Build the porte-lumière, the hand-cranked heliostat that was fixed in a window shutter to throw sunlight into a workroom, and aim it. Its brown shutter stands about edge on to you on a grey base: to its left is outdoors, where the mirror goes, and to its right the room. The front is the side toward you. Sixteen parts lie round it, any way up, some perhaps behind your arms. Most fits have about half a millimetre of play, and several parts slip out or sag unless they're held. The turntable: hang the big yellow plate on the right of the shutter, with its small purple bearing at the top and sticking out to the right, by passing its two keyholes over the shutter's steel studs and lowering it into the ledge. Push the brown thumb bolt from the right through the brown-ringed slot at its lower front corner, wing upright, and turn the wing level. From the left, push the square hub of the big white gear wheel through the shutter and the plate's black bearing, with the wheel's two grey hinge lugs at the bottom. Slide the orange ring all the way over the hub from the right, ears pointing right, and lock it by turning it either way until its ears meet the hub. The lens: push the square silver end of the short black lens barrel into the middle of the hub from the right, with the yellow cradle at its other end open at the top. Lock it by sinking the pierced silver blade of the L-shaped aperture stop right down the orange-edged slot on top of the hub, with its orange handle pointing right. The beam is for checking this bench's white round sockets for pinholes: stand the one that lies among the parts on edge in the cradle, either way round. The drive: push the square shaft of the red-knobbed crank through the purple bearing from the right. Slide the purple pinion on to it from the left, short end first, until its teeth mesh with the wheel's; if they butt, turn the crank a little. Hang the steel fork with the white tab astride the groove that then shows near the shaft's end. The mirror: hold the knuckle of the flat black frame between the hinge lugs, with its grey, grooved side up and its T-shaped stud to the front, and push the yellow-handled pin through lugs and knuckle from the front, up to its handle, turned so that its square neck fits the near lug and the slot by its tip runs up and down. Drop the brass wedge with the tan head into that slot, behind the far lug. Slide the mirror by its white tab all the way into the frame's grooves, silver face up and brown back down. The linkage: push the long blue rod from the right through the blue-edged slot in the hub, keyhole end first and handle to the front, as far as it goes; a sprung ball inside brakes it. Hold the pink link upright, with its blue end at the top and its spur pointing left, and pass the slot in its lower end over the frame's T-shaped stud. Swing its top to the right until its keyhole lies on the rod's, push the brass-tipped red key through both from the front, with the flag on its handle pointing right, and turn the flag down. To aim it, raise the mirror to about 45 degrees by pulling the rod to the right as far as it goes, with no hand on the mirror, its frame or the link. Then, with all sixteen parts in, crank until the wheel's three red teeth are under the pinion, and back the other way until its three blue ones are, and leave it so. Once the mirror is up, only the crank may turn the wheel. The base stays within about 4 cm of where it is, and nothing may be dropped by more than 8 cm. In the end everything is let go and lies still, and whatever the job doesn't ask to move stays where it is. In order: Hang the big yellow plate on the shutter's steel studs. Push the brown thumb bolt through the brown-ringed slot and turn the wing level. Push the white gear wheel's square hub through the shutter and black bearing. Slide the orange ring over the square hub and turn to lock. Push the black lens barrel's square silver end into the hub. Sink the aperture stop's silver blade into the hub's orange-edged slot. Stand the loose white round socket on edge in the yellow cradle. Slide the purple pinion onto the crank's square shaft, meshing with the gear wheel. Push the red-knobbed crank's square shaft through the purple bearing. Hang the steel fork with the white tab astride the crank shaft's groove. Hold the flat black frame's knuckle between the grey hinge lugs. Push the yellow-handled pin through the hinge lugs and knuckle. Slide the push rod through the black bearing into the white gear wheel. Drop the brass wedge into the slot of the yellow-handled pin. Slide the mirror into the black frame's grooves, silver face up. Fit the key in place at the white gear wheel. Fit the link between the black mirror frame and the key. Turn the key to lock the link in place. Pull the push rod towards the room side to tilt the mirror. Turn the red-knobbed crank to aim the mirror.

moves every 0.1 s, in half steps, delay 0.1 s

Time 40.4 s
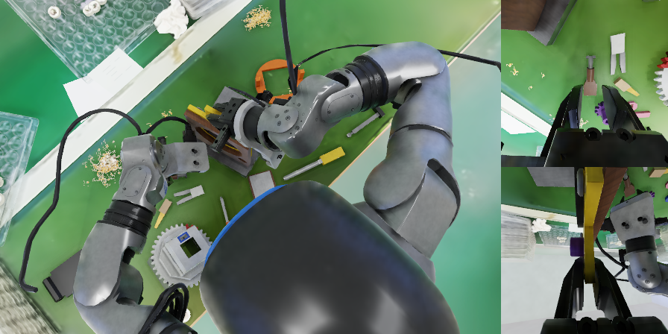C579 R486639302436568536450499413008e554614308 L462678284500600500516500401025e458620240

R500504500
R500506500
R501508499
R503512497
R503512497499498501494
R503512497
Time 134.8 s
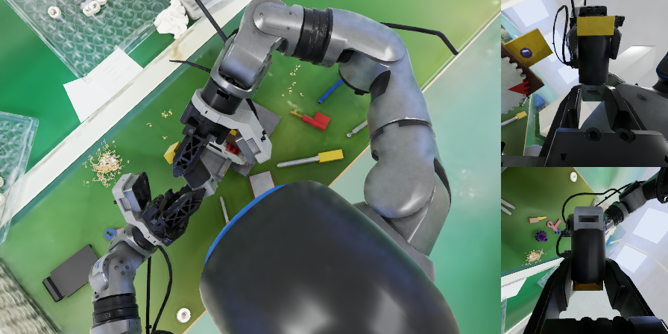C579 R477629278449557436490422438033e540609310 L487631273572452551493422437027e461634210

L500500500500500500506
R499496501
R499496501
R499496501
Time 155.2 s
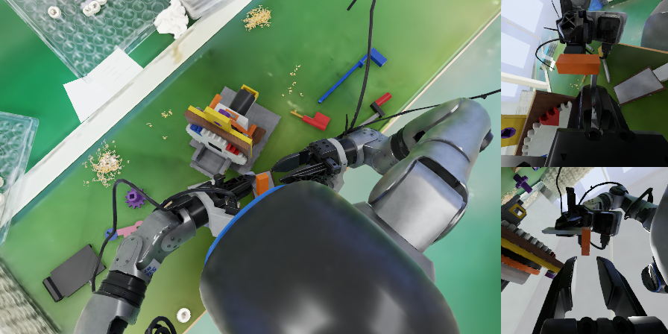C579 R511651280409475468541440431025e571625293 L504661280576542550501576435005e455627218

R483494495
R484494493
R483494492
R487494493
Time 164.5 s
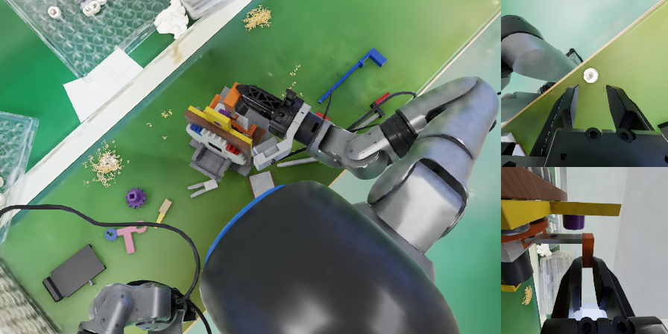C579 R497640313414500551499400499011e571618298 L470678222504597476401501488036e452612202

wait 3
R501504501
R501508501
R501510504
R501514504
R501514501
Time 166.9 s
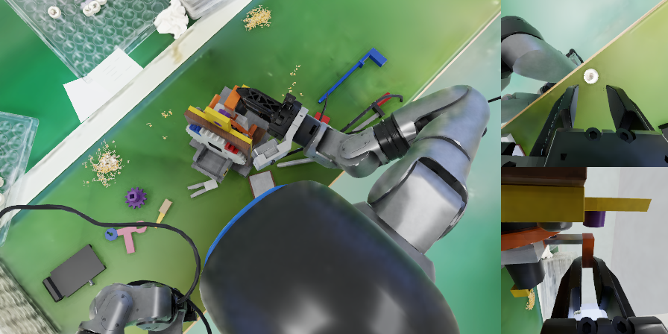C579 R496645313414495551504400498012e570622296 L470678221504597475401501488036e452612202

R501504499
R501504499
R500504500
R500510500
R500516500497502497490
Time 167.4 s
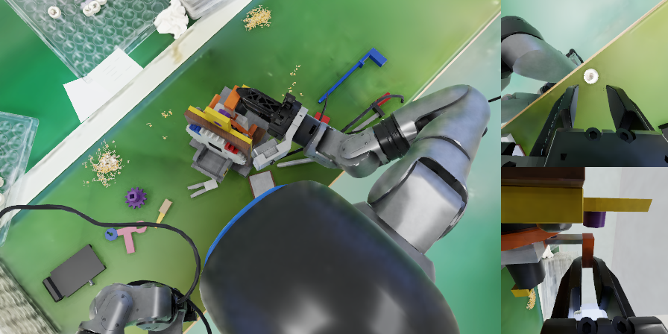C579 R496645313414495551504400498012e570622297 L470678221504597475401501488036e452612202

R504516499496500493490
R513522496490498487490
R517526491489498486490
R515526493489500489490
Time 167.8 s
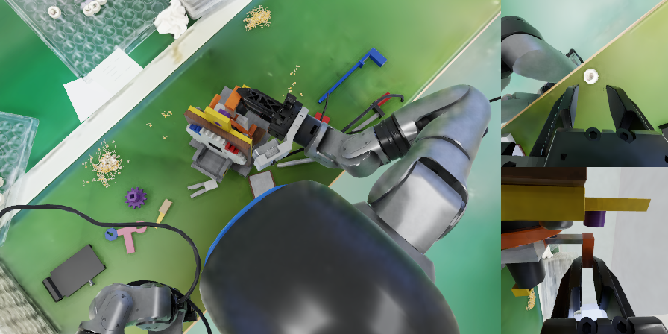C579 R497645313414496550504400499011e570621296 L470678221504597475401501488036e452612202

R510526496491502492490
R504532499493504493490
R500532500493504496490
R503534500494504494490
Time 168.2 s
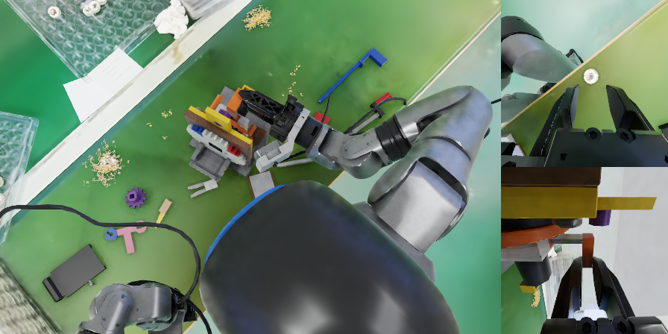C579 R497647313414498551503400501011e570622296 L470678221504597475401501488036e452612202

R504530499496502493490
R506526497494500492490
R508530494493500490490
R508534494491500489490
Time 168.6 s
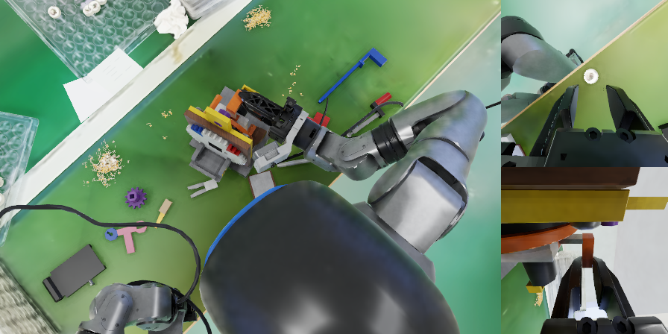C579 R497649313415498552504400501012e570623295 L470678221504597475401501488036e452612202

R508534494491500489490
R508532494493500490490
R507536496491502492490
R507534496493502493490
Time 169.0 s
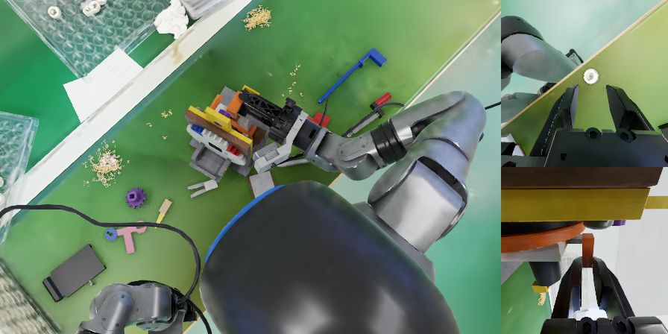C579 R497650313414499552503400502011e569624295 L470678221504597475401501488036e452612202

R507530496494502492490
R507528496493500490490
R507528496493500490490
R507526496493500490490
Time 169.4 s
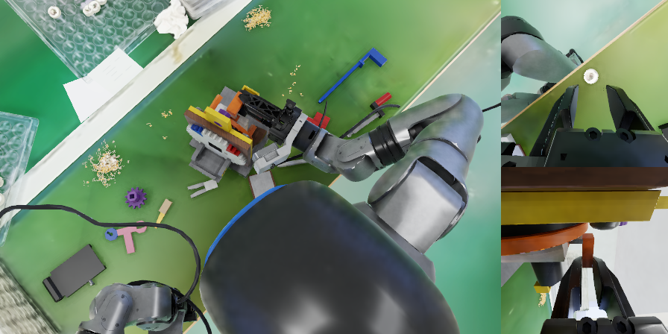C579 R497651313415497552504400502012e569625295 L470678221504597475401501488036e452612202

R507526496491500489490
R507526496493502490490
R507522496494502492490
R507520496494500492490
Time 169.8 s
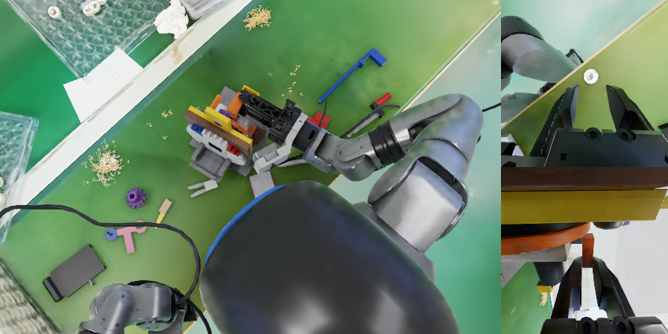C579 R497651313415498552504400502012e569625295 L470678221504597475401501488036e452612202

R506520497494500492490
R506520497494500492490
R506518497494500492490
R507518496496500493490
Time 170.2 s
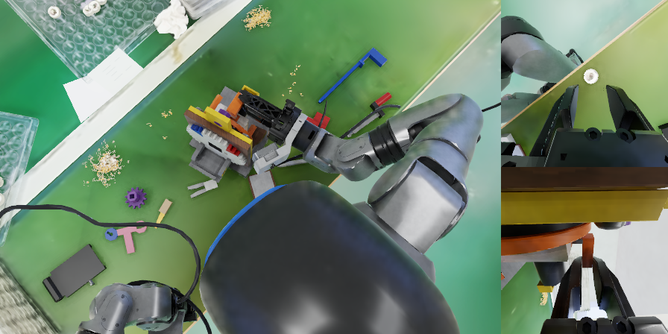C579 R497651313415499552503400503012e569625295 L470678221504597475401501488036e452612202

R507518496496500493490
R507516496499500496490
R508514494501500496490
R510512496503498494490
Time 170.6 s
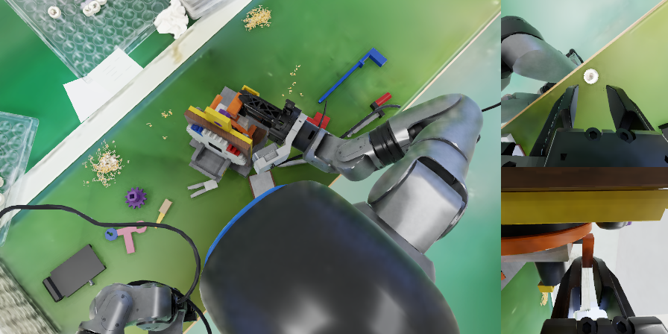C579 R497652313415498552503400503012e569625295 L470678221504597475401501488036e452612202

R507510496503496494490
R507510496501494493490
R507510496499494493490
R507510493497498494490
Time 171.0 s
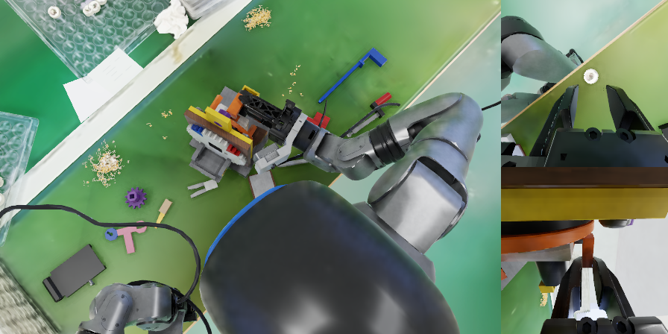C579 R497652313414499551503400502011e569625295 L470678221504597475401501488036e452612202

R507510493496504496490
R506510494497502497490
R506510494499498499490
R504510496
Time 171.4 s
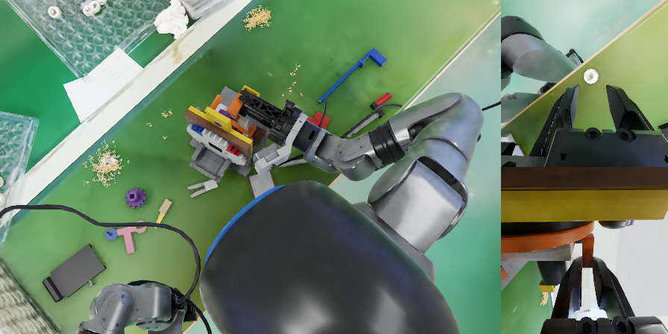C579 R497652313414499551502400502011e569624295 L470678221504597475401501488036e452612202

R506510497501496499490
R506510497
R506512497501500496490
R507518496
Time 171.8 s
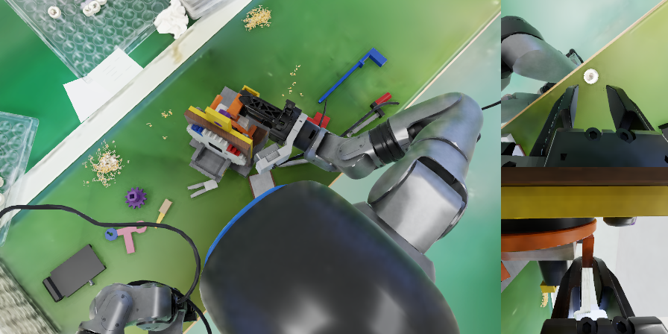C579 R497653313413499550503400502011e569625295 L470678221504597475401501488036e452612202

R507522496
R507520496
R507518496497500494490
R507516496496500493490
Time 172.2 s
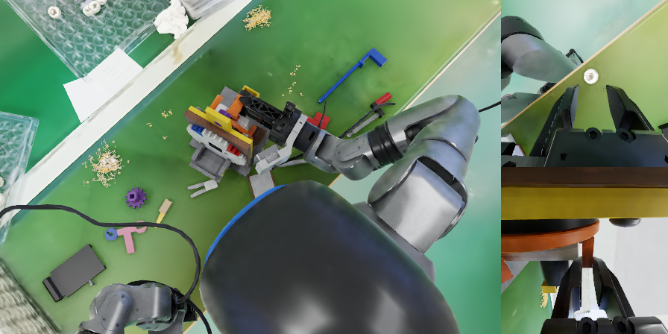C579 R497653313414497550504400501011e568625295 L470678221504597475401501488036e452612202

R506516494497500492490
R506514494496500493490
R506514494497498494490
R506514494497498494490
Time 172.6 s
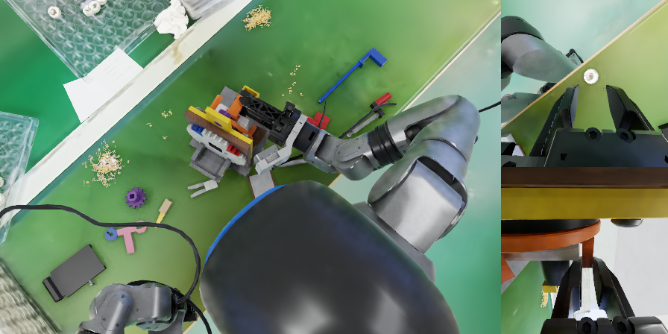C579 R497653313414497551504400501011e568626295 L470678221504597475401501488036e452612202

R507514496497500494490
R506514497499500493490
R506514497497500494490
R504516496497500494490
R506518494497500494490
R506518497
R504518496
R506516497497498494490
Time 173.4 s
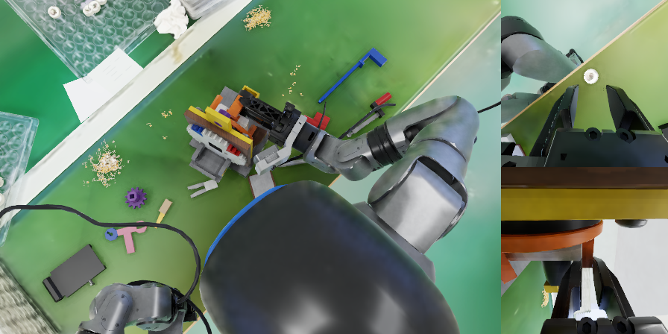C579 R497654313414497551504400501011e568626294 L470678221504597475401501488036e452612202

R507516496497500494490
R507516496496500493490
R506516497499500493490
R504516496497500494490
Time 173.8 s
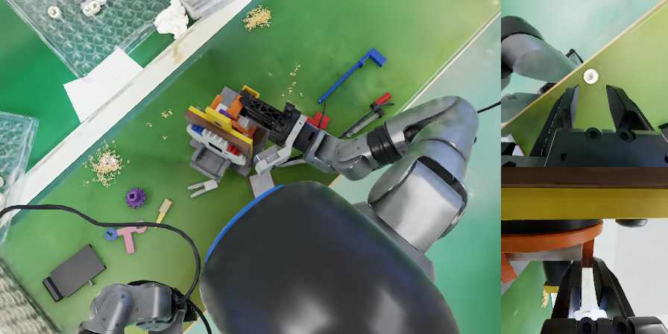C579 R497654313414497550504400501011e568626294 L470678221504597475401501488036e452612202

R507516496497500494490
R507516496496500493490
R504516496496498493490
R506512497496500493514 L501510496
R507510496496500493509 L501520493500502500500
R507508496496502493505 L497528494
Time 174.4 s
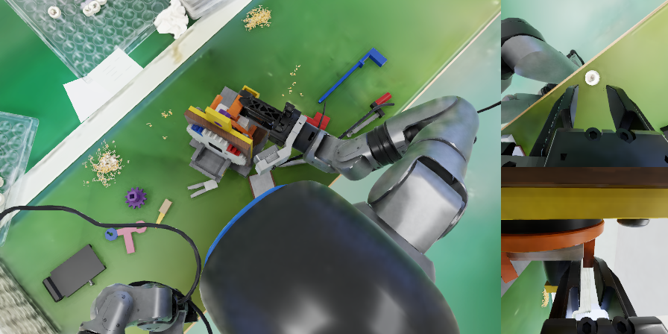C579 R497654313414498551503400501017e568626294 L471679221505597474401502488036e452613202

R504506496 L494530497
R517504489 L494528497
R532504478 L493528499
R535504476496496499500 L493524499
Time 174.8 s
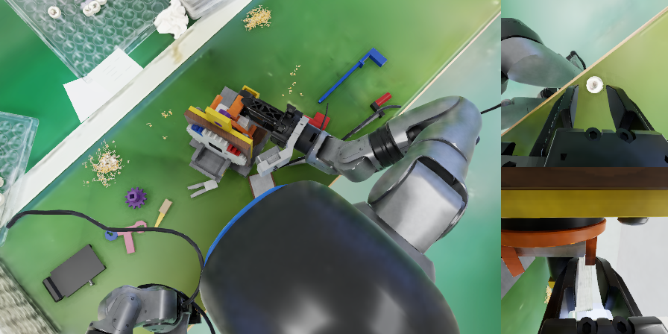C579 R499655312414501551501400503020e569625294 L472683219505597474401502489036e453615202

R529504479493494499500 L493520499
R518500484486490500500 L493514499
R507490490479486504500 L494510500
R507494490470484502500 L496506499
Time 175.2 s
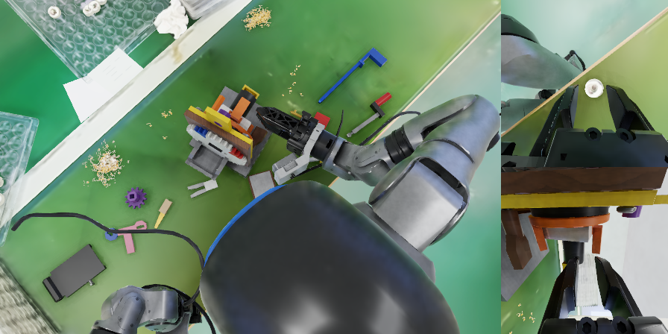C579 R505658309413508548496401509020e573621294 L471686219504597475401502489036e453617202

R507496490463482500500 L497504500
R504498490460482500516 L497502500499502501464
R504498490458484500516 L497502500499502501464
R504500490458484500509 L496502499500502503477
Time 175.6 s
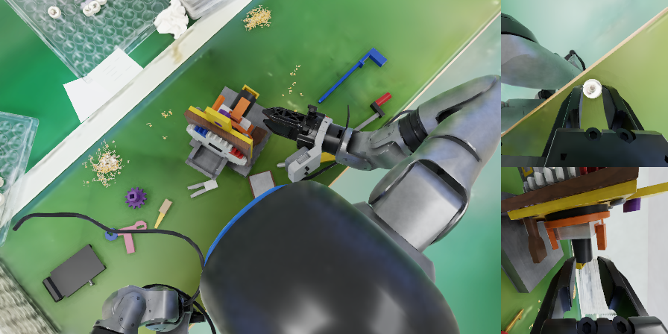C579 R508659307409521536490405530031e575613297 L471687219504597475401502489023e453617202

R506502494459486499500 L496502499501500501477
R507502496459486499500 L497490500500500500477
R508500497459486499500 L497478500
R507496499469488500500 L500470500
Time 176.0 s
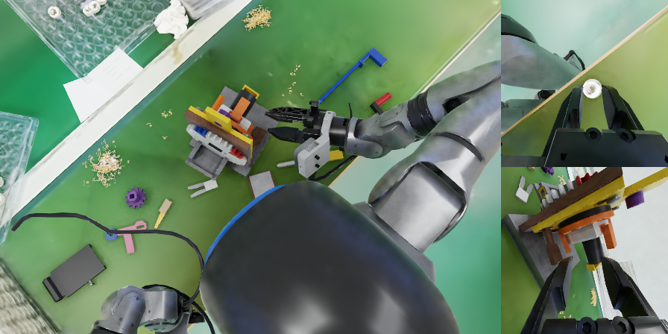C579 R509661305407532521483416552036e575608299 L470686219503597475401501489023e453617202

R503494500479490502500 L508470500
R503496503484494502500 L507476501
R504496504489496500500 L507478504
R504496504490496502500 L504480504
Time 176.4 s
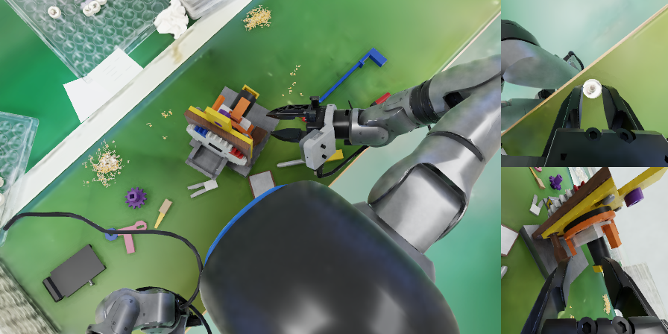C579 R510661304407534510479425562036e574606299 L470682218503597474401500489023e453614201

R504494504492496500500 L504480504
R503496506490496502500 L503480503
R501496504493498501500 L504484504
R501496507 L504490504
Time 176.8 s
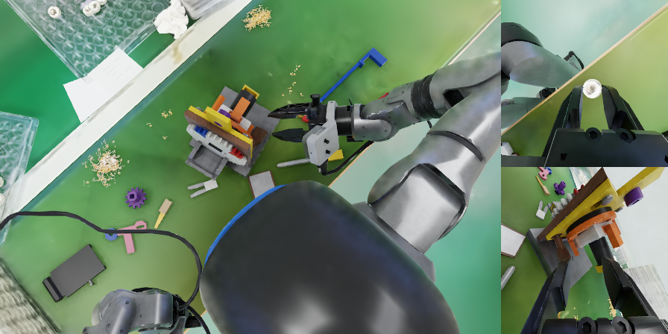C579 R511661304407536504476429566036e574606300 L470679219503597474401501489023e452612201

R500496506 L504494504
R499496507 L503496503
R499496507 L503496503
R499496504 L501498504
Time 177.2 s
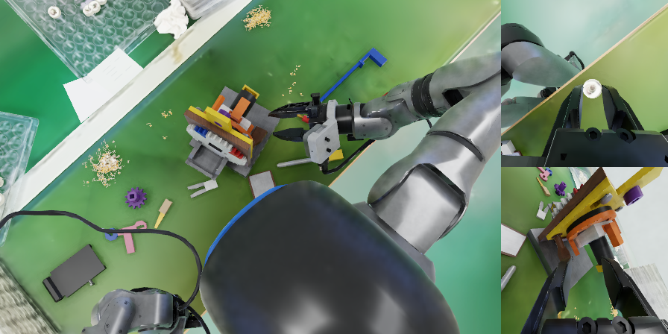C579 R511661304407536504476429566036e574606300 L471679219504597474401501490023e452612201

R500496503
R500498503
hold
hold
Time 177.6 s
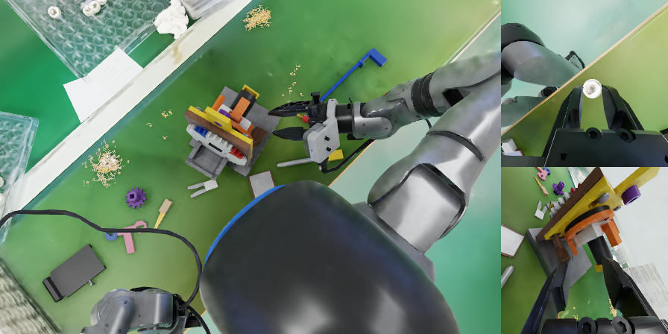C579 R511661305406535504477429566036e574605300 L471678219504597475401501490023e452612201

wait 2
R501494470497494497500 L509500520510498498490
R501488439494486497500 L517498542520494494490
R499484421491480497500 L523498554527494493490
R498484414491476497500 L523494556530494493490
R495482411493476496500 L523492559530494493490
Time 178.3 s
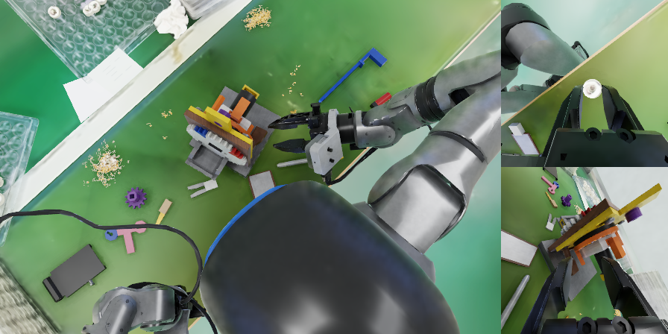C579 R511658297407536498472432567036e575603300 L474678226508599485401506487023e452612201

R496484415493478496500 L520490556528494494490
R478492420493476499500 L519488555527494493490
R464502423492472500500 L517486556530492493490
R457506427492472503500 L516484555528492494490
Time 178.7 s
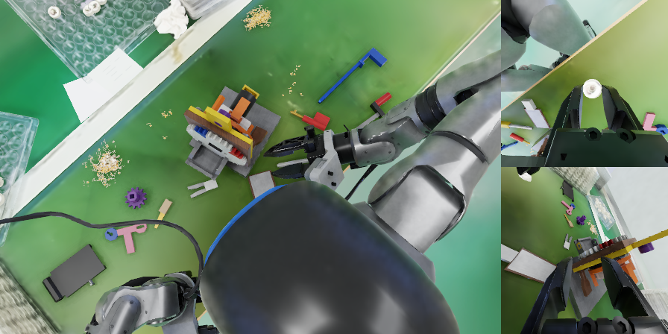C579 R508656284408537484462435566036e575603299 L478676235513599502402513484023e452613201

R449508438490474507500 L515480554528492494490
R440510447489478511500 L512476554530492493490
R437514455489480511500 L513476552530492493490
R440510458487482510500 L510468558532490493490
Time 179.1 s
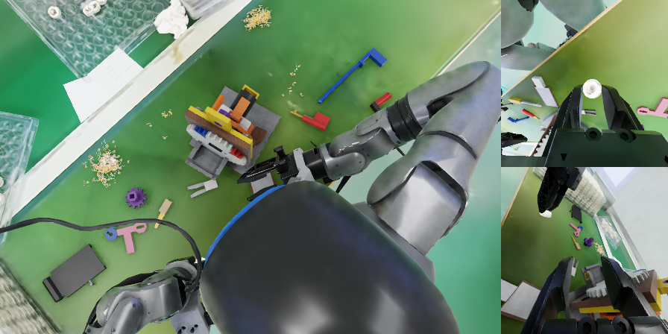C579 R497657273410529469457437564036e570614300 L480673244518597518404521482023e453613201

R442502457486484511500 L510460564537488494490
R463500469490490507500e476540490 L506470545527490496490
R484500485494496503500e493520490 L502470541527492496490
R496496499 L499468541527492496490
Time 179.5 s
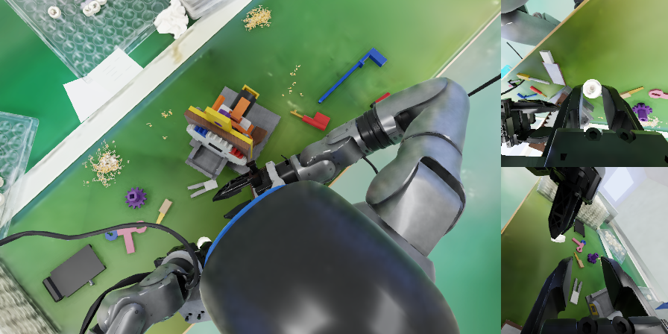C579 R489659267411523460455439565036e564623299 L482668252520591535406529480023e453612199

R493490499 L499466541527490498490
R494490497 L500476528518494498490
R494490497 L499478521516496498490
R497492497 L496480518514496500490
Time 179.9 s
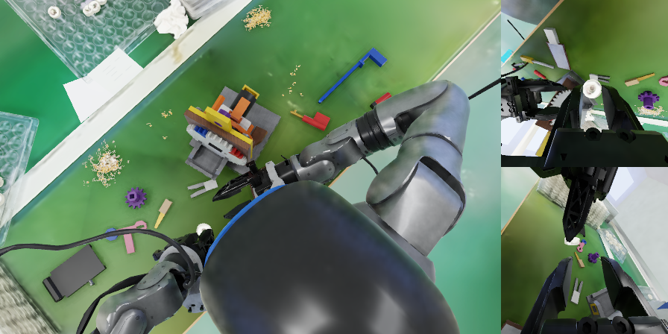C579 R489659267411522460455439566036e564624299 L482663258521586547408534479023e453612198

R499494496 L497480520514496500490
R499496496 L497480520514496500490
L497482517514496500490
L497484514513496501490e506506491
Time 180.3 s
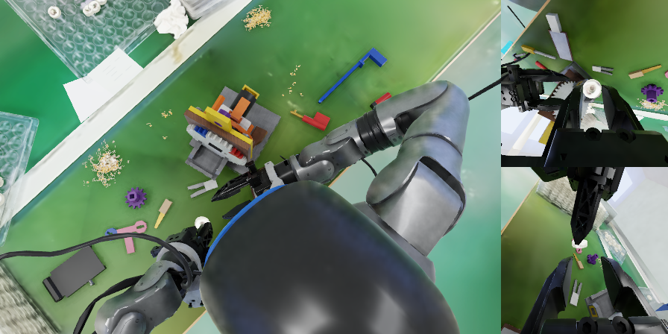C579 R488658267411521460456439566036e564624299 L482660260520582553409536478023e453611198

L497484514513496501490e506508491
L496482516511498503490
L494486511509500503490
L496492507
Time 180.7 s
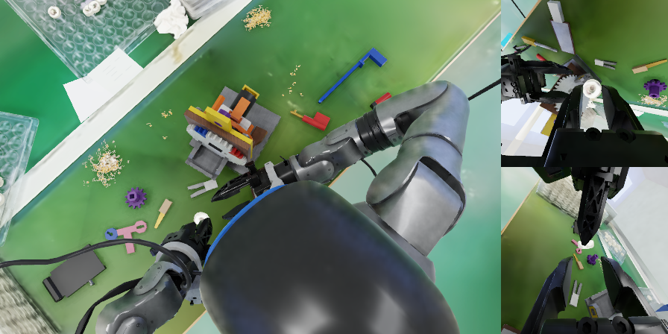C579 R488658267411521460456439566036e564624299 L482658262520579557410538478023e454612196

L499496504
L497498503
L497498503
L497498503
L497498503
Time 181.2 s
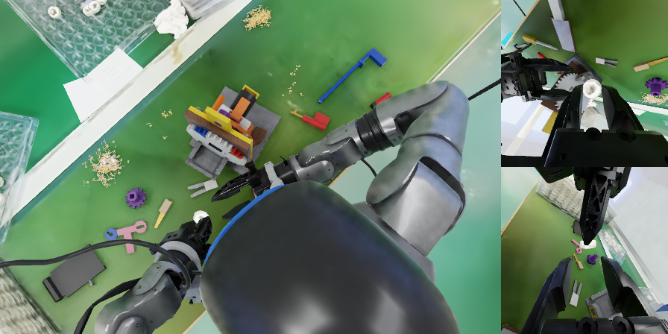C579 R488658267411521460456439566036e564624299 L482658263520579558410538479023e454612196

hold
hold
hold
R490496499507496501500
R480494495511494503500
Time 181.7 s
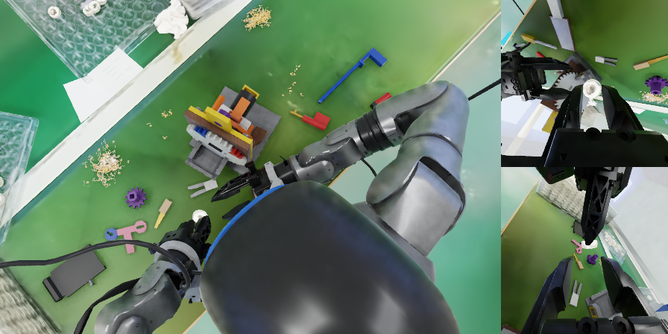C579 R488658267411521459455439566036e564624299 L481658263519578559410538479023e454612196

R482494496510496501500
R484498496
R484502496504500501500
R482502496
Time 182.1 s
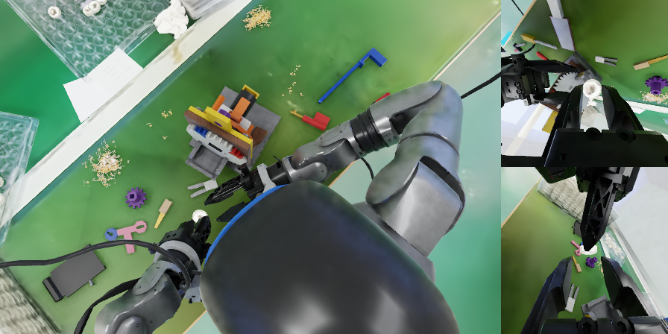C579 R485658265412523458454436562036e562625299 L481658263519578559410538479023e454612196

R487502499
R490506502
R487506499
R490504499
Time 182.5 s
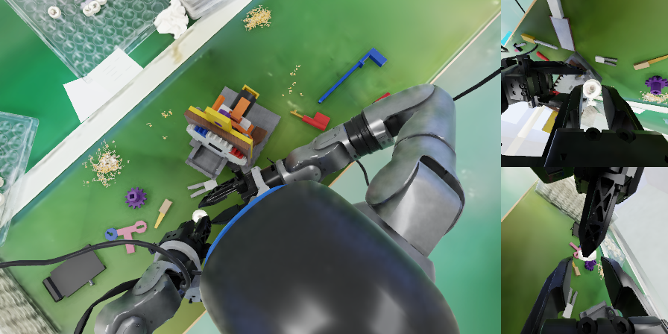C579 R483657264412522458455435562036e561626299 L481658263519578559410538479023e454612196

R492506500
R494506500
R494504500
R499504501
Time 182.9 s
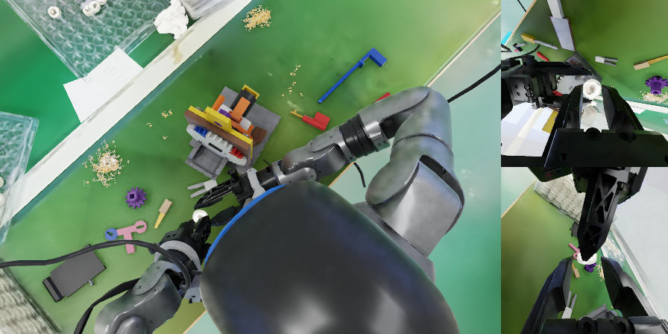C579 R481658264412522459455435562036e559627298 L482658263519578559410538479023e454612196

R499502501501498499465
R499502501501498499465
R499502501501500499479
R501502501500500500479
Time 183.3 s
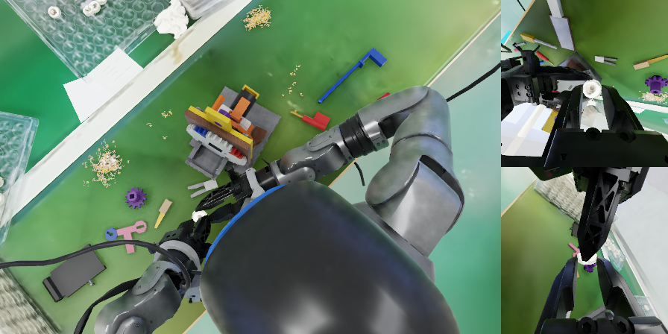C579 R481658264412522458455435561023e559627298 L481658263519578559410538479023e454612196

R501502501500500500479
hold
hold
hold
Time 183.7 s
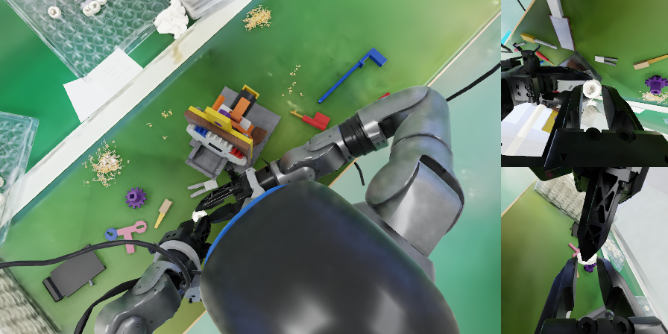C579 R481658264412522458455435561023e559627298 L481658263519578559410538479023e454612196

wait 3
L500500500500500500514
L500500500500500500509
L500500500500500500506
R499498496
R499498496
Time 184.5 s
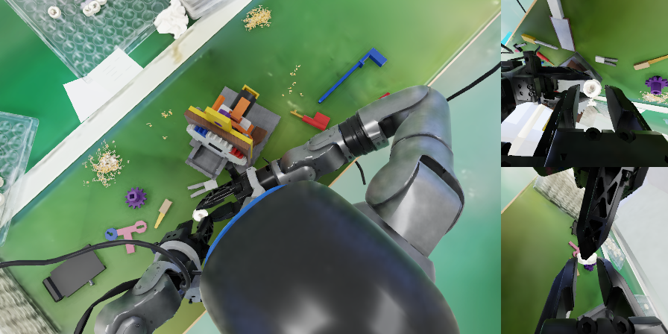C579 R481658264412523459455435561023e559627299 L482658263519579559410538479032e454611196

R499498496
L499492496
L496486490
L494474483
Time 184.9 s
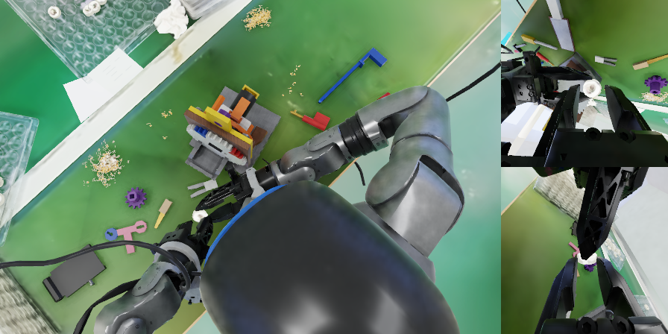C579 R481658264412522459455435561023e559627298 L481657262519579559410537479032e454610196

L496466476
L500474483
L504486496
L507496501
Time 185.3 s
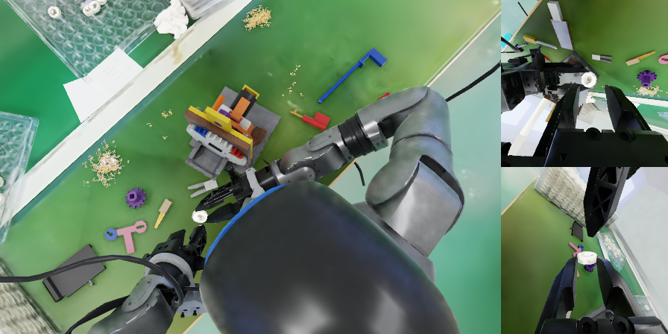C579 R481658264412522459455435561023e559627298 L480653259518579559409536479032e456603192

hold
hold
hold
hold
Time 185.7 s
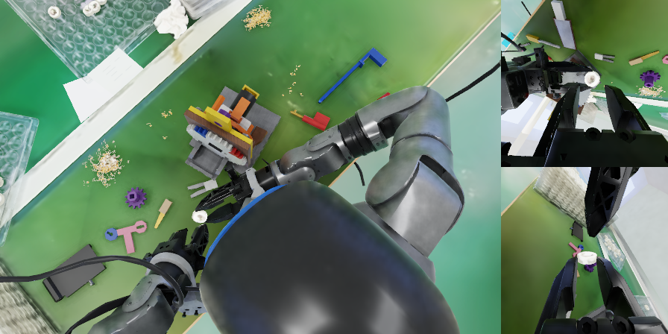C579 R481658264412522458455435561023e559627299 L480652259519578559410537480032e456603192

R528512491496490487490
R554522483490482476490
R575526478486478466490
R579526477483478463490
R555516484486484475490
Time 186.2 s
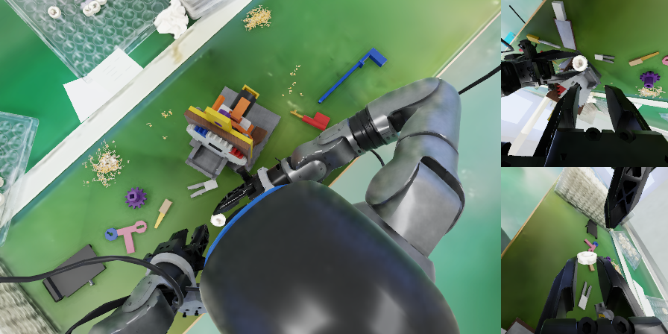C579 R490662262420533449440444558023e562623300 L480652259519578559410538479032e455603193

R548512488488486477490 L472514509492502509500
R555516495491486475490 L448528516483504514500
R557520502493488473490 L437536516480504517500
R557516502493488473490 L435542512475504517500
